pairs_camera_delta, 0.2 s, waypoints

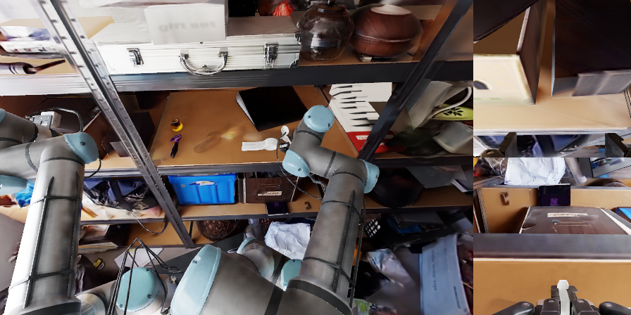R 227 -22 840, 1 27 96, -100 4 -1, 10. L -535 -9 721, 3 23 97, 100 -3 -2, 88. Camera 637, -2 -67 -74

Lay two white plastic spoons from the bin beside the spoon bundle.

R: position x=+0 y=+3 z=+3 rotation rx=-0.4 ry=+0.0 rz=-0.1 grip=+21
